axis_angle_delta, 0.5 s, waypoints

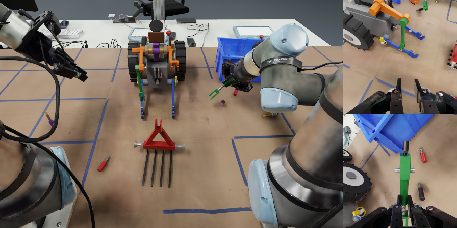R 477 -249 127, 60 14 -79, -54 -65 -53, 13. L 414 244 212, 21 -57 -79, -93 -38 3, 24. Camera -127 -1 562, 71 -5 -70, -5 -100 1

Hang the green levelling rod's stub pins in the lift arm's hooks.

right position: -5.2 17.0 2.8; rotation: -0.67 -0.65 0.36 47.1; gripper: 0.0
left position: 0.0 0.0 0.0; rotation: -0.30 -0.36 0.88 0.1; gripper: 2.4
